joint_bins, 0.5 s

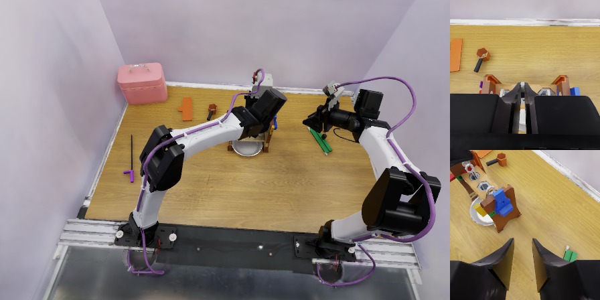R joints -9 85 64 -17 -52 -31, 396 -241 205, 61 71 -37, 76 -65 0, 29. L joints -52 116 102 -20 -49 -25, 427 -41 214, 93 4 -36, 3 -100 -3, 4. Camera -171 36 843, 54 2 -84, 6 -100 2

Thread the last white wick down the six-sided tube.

128 128 128 128 128 128 89 128 130 106 152 127 129 0
